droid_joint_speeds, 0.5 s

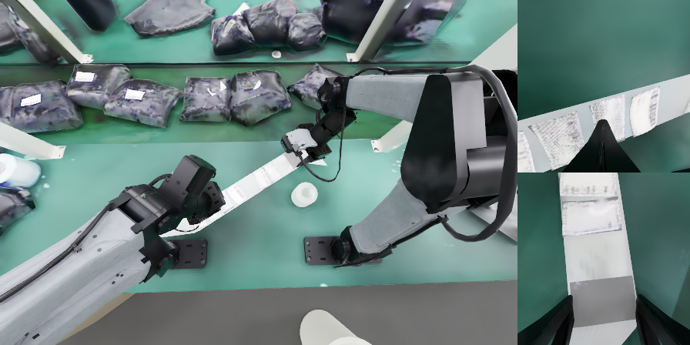R joints 5 110 64 -57 -29 -114, 268 -126 14, -23 47 -85, 90 43 0, 58. L joints -36 56 21 -37 9 -66, 133 101 15, 16 -31 -94, 44 -83 35, 0. Camera 50 1 549, 30 -2 -95, -2 -100 2

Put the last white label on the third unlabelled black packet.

[-0.17, -0.12, 0.26, -0.04, -0.07, 0.56, 0.45, -0.01, -0.01, -0.01, 0.00, -0.01, -0.01, 1.00]
